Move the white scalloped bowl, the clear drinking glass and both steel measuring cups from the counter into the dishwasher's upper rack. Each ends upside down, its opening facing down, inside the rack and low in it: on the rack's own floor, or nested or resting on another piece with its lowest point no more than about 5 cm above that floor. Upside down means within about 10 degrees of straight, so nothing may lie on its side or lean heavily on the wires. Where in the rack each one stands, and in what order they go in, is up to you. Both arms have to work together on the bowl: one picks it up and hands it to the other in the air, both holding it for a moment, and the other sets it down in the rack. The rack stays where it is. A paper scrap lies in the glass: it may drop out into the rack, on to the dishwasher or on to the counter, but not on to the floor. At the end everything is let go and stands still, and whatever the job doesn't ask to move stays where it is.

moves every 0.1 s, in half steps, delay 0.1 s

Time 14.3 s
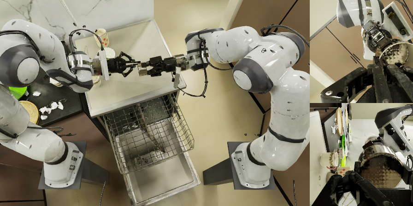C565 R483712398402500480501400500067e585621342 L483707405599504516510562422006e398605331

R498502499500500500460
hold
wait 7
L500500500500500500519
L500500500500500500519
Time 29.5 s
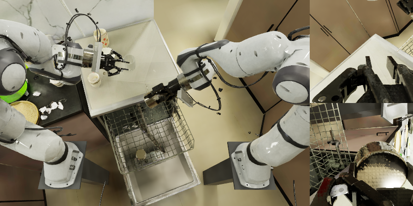C565 R497733360421557476443418493081e598606325 L466716407589546505481547414032e393601323

R514584385517490447490 L465512579492520553500
R513596399518488450490 L463516580492520553500
R511616418517484455490 L460518581491520555500
R507626432518482457490 L463516580491520555500
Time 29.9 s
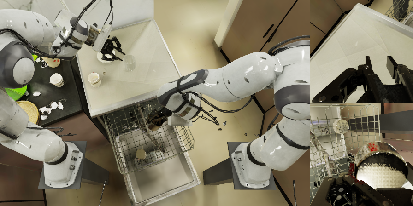C565 R501751336450584479419446478081e589608318 L458718423565576491453530417032e396604330

R503634455518482464490 L463520583491520555500
R502638469520482470490 L462520584494520554500
R502644485517480475490 L463522583494520554500
R499646495516480477490 L465522584494520554500
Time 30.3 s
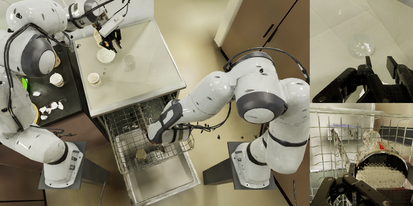C565 R503775327472595485412469463081e571620321 L450722436534592480436507424032e402611342

R496644500515480479490 L465526584492520553500
R496644495517478480490 L466528586492520553500
R497634494516480481490 L471526578495518548500
R498624496515482483490 L475524571495516544500
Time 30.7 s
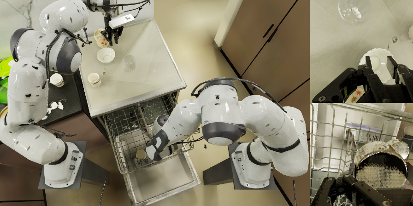C565 R504809325492599494417490446081e551644310 L441728454489596473428473436032e414633360

R496586500509488489490 L482514550496512530500
R496558500505492491490 L487510539497508521500
R497522501 L496504523499504509500
R499506502 L501500510
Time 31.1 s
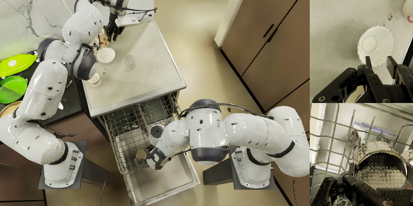C565 R504825324500600500421500439081e544660301 L437731462467590472431457442032e419655370

R498500499 L505498503
L504502500
L504506500
L506504501
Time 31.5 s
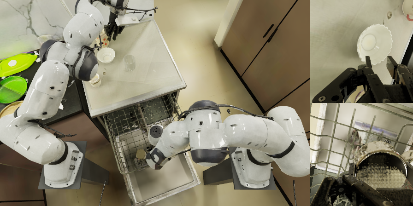C565 R504825324500600500421500439081e544661300 L437730463467590472431456442032e419658371

L505502503
L505502503
L505504503
L505504503
L503504502e501496498
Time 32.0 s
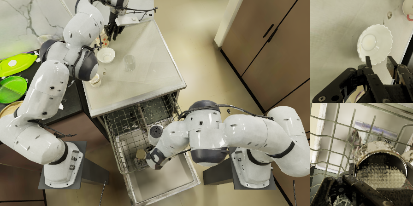C565 R504825324500600500421500439081e544661300 L437730463467590472431457442032e419658371

L503504502e501496498
L503504502
L505504503
L505504503
R499520502 L505524503
R499540502 L504542505
R497564501 L506580506
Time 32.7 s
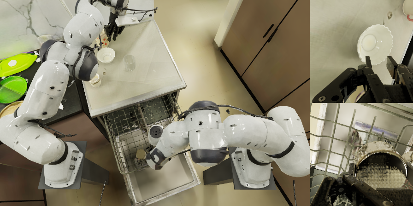C565 R504827324501600500421501439081e543663300 L437732463467590472431456442032e419659371

R496568502 L506602506
R495552501 L500602500
R495536501 L491588495
R496514500 L491556492
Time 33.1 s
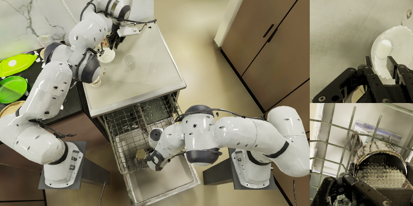C565 R504839324501600500421501439081e542674302 L436751463467590472431456442032e420663372

R498504499 L493540492
R499498502499500502514 L500518496501500498467
R499498502499500502506 L504506498501500498467
R499498502500500500506 L506500501501500498470
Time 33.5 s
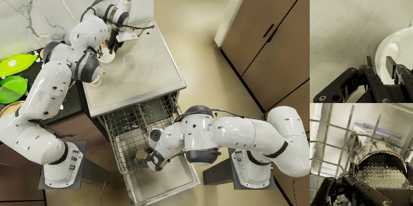C565 R504841324500600500421500439084e542675302 L433758461467590472431456442025e420661371

L506502501501500498480
L506506501501502498489
L506506501501502498493
L506506501501500498493
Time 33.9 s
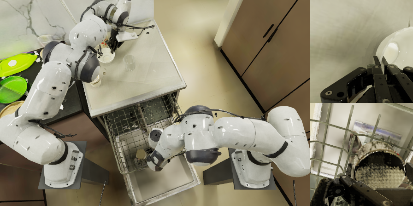C565 R504840324500600500421500439088e542675302 L434757461467590472431457442007e420661371

L505504503501500498493
L505504503
L505504503
L505504503
L505504503
L503504502
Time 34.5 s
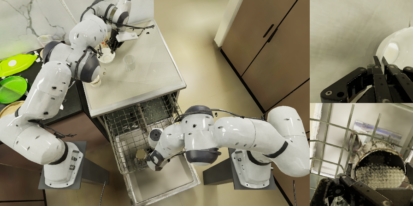C565 R504840324500600500421500439088e542675302 L434757461467590472431457442007e420661371

L502504501
L502504501
L502504501
L502504501
L502504501
L502504501
L502504501
L502504501
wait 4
R500476500 L500482500
R500454500 L500460500
R501408498499502502500 L501410498
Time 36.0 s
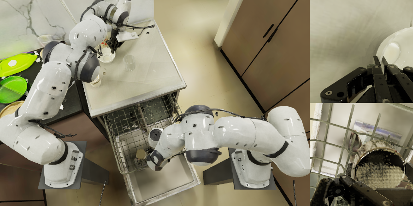C565 R503838324500600500421500439088e542672302 L434757462468591473430458442007e420659371

R503382499 L497374494
R504360505495512504500 L507354481498498492493
R503354506493520508500 L518360469499494481493
R501356510491524511500 L537394445497490461493
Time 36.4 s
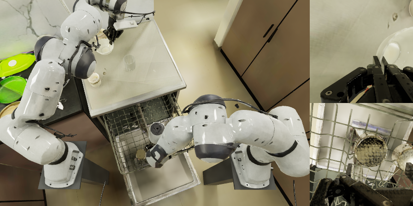C565 R503813325497600499417496444088e548650302 L437733460473592472429462441007e417648367

R501358510488526512500 L548424431495488449493
R501358514489526515500 L554464423497484442493
R501358522489524519500 L555478426497484445493
R506364538488520525500 L559480423497486445493
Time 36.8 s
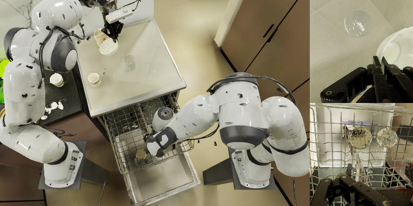C565 R502783328485599494409484461088e563625307 L448719448511595470426487434007e409626356

R507370551485518530500 L559478423497488442493
R510388571485514538500 L557474427498486441493
R504434544489506526500 L530484453499492467493
R504434553490508533500 L534484453499492467493
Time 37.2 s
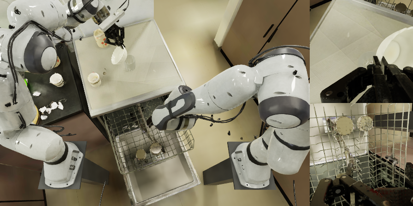C565 R503758340463592488411461474088e584609315 L459716434549582471433514427007e401614346

R505422579488508544500 L554476443497490454493
R510396617485506561500 L562472422496484440493
R520412628483502564500 L552474424498486443493
R519434613485502558500 L561468427499486442493
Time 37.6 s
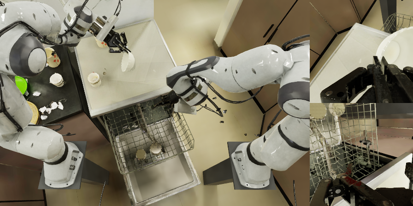C565 R505741358434573483429432483088e597604319 L469712423575561475447533421007e397609340

R512432614486502559500 L555472433499488446493
R511426620488502560500 L547474439499488451493
R514428622488502560500 L534474457500492465493
R515432620486502559500 L524480470500494477493
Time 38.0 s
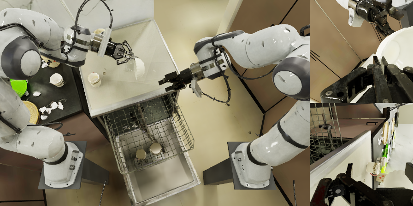C565 R509725383409537480464407492088e603607331 L480708411594530482469547417007e396607337

R486438599489500551500 L509486484500500488493
R461448582490500545500 L504486493
R442472536493498524500 L498490499
R447492508498498508500 L501492498
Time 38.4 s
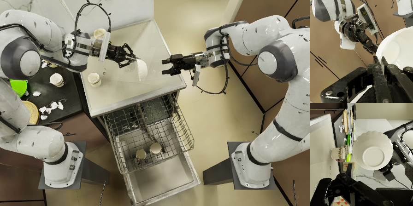C565 R506713402402501480499400500088e603616347 L482707408596523484475549416007e396607337

R474500497 L502492497
R491498499 L501494498
R505500503 L499496497
R503500502 L499496497
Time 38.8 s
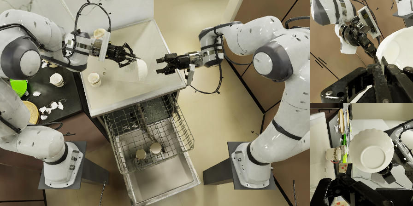C565 R501712402402500480500400500088e601619349 L482707408596523484474549417007e396607337

L499496497
L501496498
L501496498
L501496498
L501496498
L501496498
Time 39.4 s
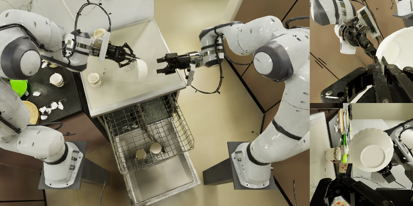C565 R501712402402500480500400500088e602619349 L482707408596523484474549417007e396607337

L501496498
L501496498
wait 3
R482502494
R464504490
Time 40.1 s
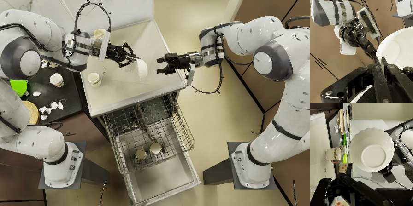C565 R501712402402500479500400500088e601619349 L482706408596522483474549417007e396607337

R441506486
R435506488499502502500
R448502493
R465502496
